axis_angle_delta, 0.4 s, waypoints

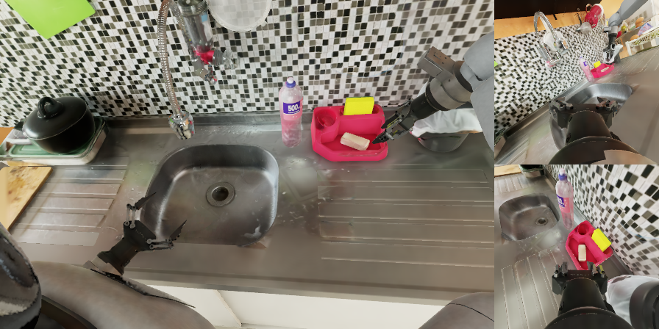R 665 -224 109, 11 50 -86, 98 -22 -1, 60. L 302 208 93, 97 -20 -12, -24 -86 -45, 102. Camera 60 -189 704, 53 34 -78, 39 -91 -13

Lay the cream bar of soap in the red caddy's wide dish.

right position: -1.6 -0.6 0.7; rotation: -0.56 -0.04 0.83 0.5; gripper: 6.0
left position: 0.0 0.0 0.0; gripper: 10.2
